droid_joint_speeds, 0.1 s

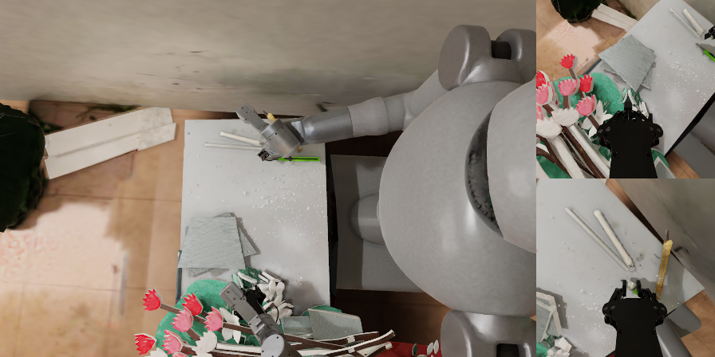R joints 2 2 -14 -81 77 31 -76, 355 -188 47, 12 -11 -99, -71 -71 -1, 22. L joints 2 43 19 -98 -10 42 -36, 404 225 151, 41 -39 -82, -70 -71 -1, 0. Camera 343 85 1283, 1 -15 -99, -100 -5 0

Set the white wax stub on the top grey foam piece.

[0.13, 0.19, -0.49, -0.13, -0.09, 0.63, 0.32, 0.95, 0.00, 0.00, 0.00, 0.00, 0.00, 0.00, 0.00, 1.00]
